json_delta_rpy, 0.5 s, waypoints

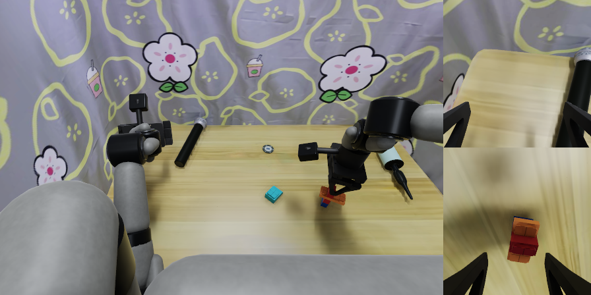R 387 -226 103, -2 0 -100, 96 -29 -2, 54. L 554 274 127, 83 11 -55, 14 -99 0, 89. Base. Camera 64 60 569, 69 0 -72, 0 -100 0

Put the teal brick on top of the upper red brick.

{"right": {"position": {"x": 10.4, "y": 76.3, "z": -13.7}, "rotation": {"roll": 1.1, "pitch": -0.9, "yaw": 33.1}}, "left": {"position": {"x": 0.0, "y": -0.2, "z": -0.2}, "rotation": {"roll": -0.1, "pitch": 0.0, "yaw": -0.1}}}
